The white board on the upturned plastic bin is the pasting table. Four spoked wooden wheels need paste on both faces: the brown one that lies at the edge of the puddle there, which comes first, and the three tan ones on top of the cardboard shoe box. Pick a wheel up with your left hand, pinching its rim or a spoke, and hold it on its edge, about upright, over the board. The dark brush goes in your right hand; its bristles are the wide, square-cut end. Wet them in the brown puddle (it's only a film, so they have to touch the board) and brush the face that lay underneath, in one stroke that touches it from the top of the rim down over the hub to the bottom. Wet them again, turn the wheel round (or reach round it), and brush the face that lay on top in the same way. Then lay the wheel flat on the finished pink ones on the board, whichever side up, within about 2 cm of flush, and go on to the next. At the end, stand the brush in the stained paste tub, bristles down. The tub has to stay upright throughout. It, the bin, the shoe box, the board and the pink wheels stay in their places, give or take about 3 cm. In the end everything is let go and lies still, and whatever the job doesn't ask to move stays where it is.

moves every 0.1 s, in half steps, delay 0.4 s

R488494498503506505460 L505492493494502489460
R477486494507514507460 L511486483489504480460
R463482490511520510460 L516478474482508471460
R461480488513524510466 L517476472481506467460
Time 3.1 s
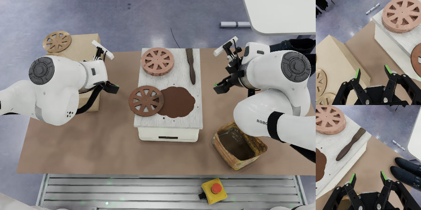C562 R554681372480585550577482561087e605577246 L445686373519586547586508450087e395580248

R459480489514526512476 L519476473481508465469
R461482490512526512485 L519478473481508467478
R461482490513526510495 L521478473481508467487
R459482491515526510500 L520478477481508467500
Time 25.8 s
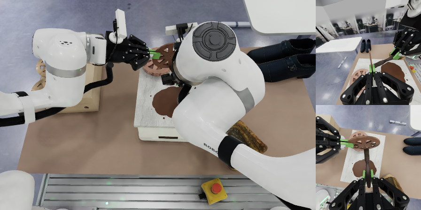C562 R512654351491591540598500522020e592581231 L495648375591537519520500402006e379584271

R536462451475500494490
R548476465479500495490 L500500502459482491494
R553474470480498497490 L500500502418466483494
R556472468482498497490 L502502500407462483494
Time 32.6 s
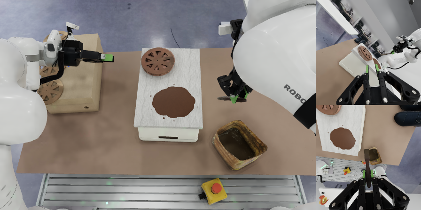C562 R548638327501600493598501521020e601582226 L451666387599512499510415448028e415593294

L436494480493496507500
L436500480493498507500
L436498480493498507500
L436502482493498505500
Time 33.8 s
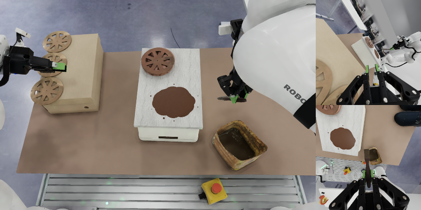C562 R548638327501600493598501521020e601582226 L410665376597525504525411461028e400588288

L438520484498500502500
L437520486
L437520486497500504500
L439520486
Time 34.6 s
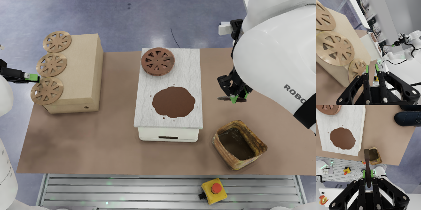C562 R548638327501600493598501521020e601582226 L383673370596529505529411465028e395596302

L471510493
L477506492
L483508495
L483508495
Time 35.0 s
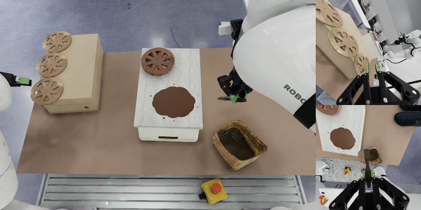C562 R548638327501600493598501521020e601582226 L375675368595529505529411466028e392600305

L485504496
L488504496
L488504496
L488504496
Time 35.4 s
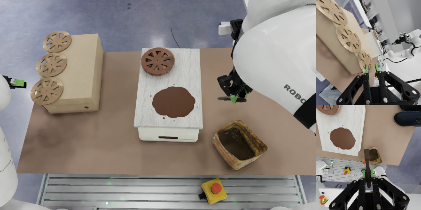C562 R548638327501600493598501521020e601582226 L370677367595530505530410467028e389602307

L488504496
L490504496
L490504496498500502500
L490506496
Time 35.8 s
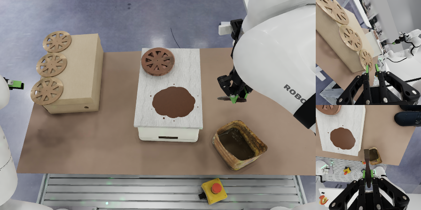C562 R548638327501600493598501521020e601582226 L367677366595530505530410467028e387603308

L490504496
L494502497
hold
hold
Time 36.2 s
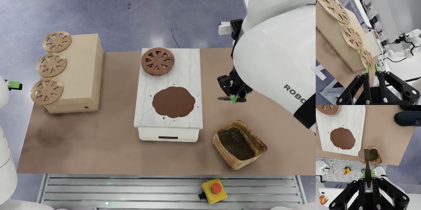C562 R548638327501600493598501521020e601582226 L365678366595530505530410467028e386604309

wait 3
L502510500493498493508
L502516500486498486508
L501524504479496476506
L501524508476496476500
L501524508476494474500
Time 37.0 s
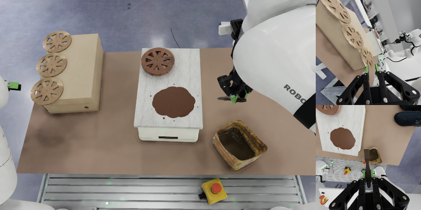C562 R548638327501600493598501521020e601582226 L365678365595530505530410469029e385605310

L501524506476494476500
L505522507479496476500
L511518508483498481500
L519510507489498490500
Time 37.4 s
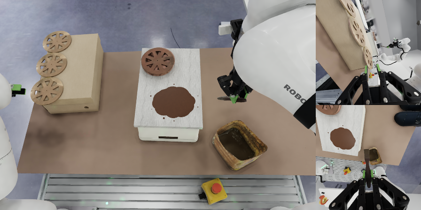C562 R548638327501600493598501521020e601582226 L365684365599515503516402485036e380613315

L521502505
L516496503
L514498502
L512500502
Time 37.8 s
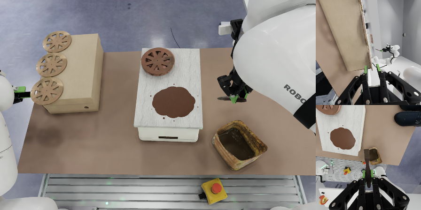C562 R548638327501600493598501521020e601582226 L367689366600501504501400499036e376620319

L510500502
L512500502
L512500502
L516500503
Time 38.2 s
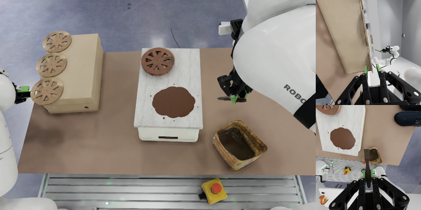C562 R548638327501600493598501521020e601582226 L370688366600500505500400500036e378619319

L518500503
L510500502
hold
hold
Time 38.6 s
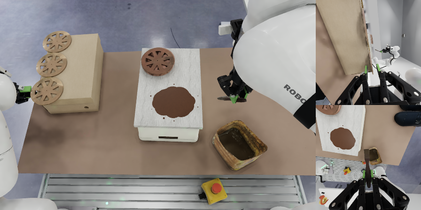C562 R548638327501600493598501521020e601582226 L373689367600500505500400500036e379618319

hold
hold
hold
hold
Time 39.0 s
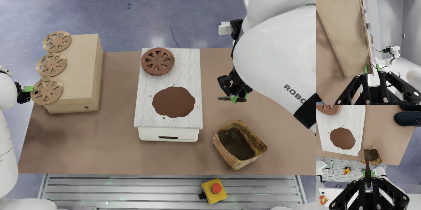C562 R548638327501600493598501521020e601582226 L374689367600500505500400500036e380617318

hold
L500500500498500498464
L500500500498500498464
L500500500500500500466
L498500500500500500476
L500498500500500500485
L500498500500500500493
L502478500500500500494
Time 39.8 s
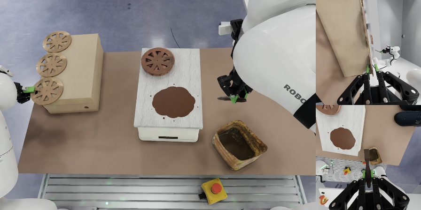C562 R548638327501600493598501521020e601582226 L374689367600500505500400501020e380617318

L504460501498500500494
L515442506492498499494
L527440510488496498494
L525458510492496499494
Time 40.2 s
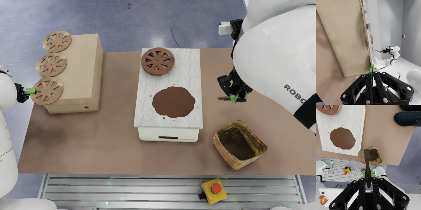C562 R548638327501600493598501521020e601582226 L374688367600500505500400500005e380616318

L530464515488494498494
L540462518482494497494
L553452525480492497494
L536468516486494500494
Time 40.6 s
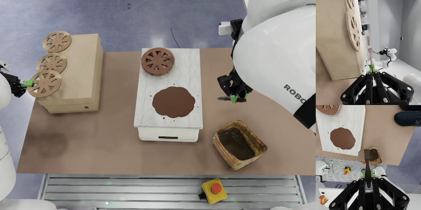C562 R548638327501600493598501521020e601582226 L378677369600499506499400506005e383609313

L530470515486492498494
L537464520480494497494
L554450527478492497494
L536466516486494500494
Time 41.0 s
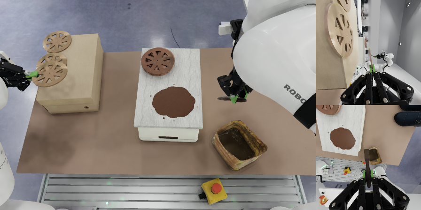C562 R548638327501600493598501521020e601582226 L386668372599498510496402517005e387601306

L528470513486492498494
L538464518482494497494
L554452527480492497494
L532472515488494498494
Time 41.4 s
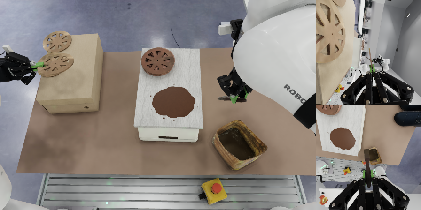C562 R548638327501600493598501521020e601582226 L394660376599498515494405530005e391594298

L529476511486494498494
L540470515480494497494
L536470516488496500494
L533476509488494500494
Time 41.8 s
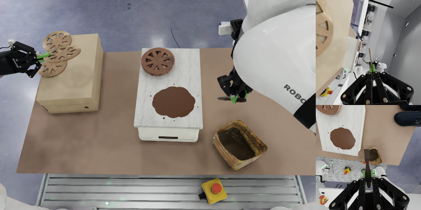C562 R548638327501600493598501521020e601582226 L402652380598498519490409540005e391588288

L539478510480494499494
R484504501494500499490 L565464514478494499494
R467508505492500499490 L563466514478492499494
R446512510488500498490 L559478509476492500494
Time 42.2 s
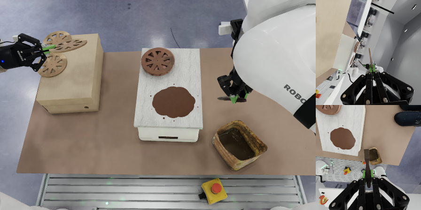C562 R548638327501600493598501521020e601581226 L409647383597499523488414550005e390584278

R442512509488500498490 L564478508476494500494
R440512507488500498490 L566480504476494500494
R440510509488502496490 L566488504476494500494
R440510509488502496490 L567490501477494502494
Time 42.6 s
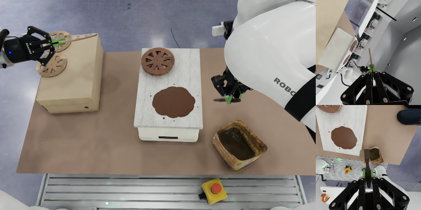C562 R543639327502599488598501521020e600580231 L420640386596502527484424563005e387582267

R440510509488500496490 L567492499477496502494
R444512511488500496490 L566498494475496502494
R444512509488500496490 L568502493477496502494
R454514511490500498490 L566504492477496504494
